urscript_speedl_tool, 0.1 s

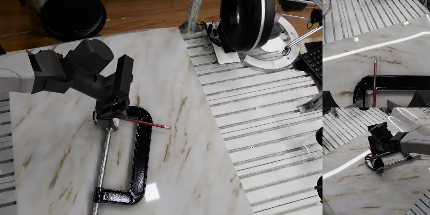R -53 696 340, 74 67 -5, -7 1 -100, 42. Camera 819, 6 89 45, 100 -7 0

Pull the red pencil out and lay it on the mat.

speedl(in_tool([-0.006, -0.001, 0.031, 0.00, 0.00, 0.00]), a=5)
rq_move(108)
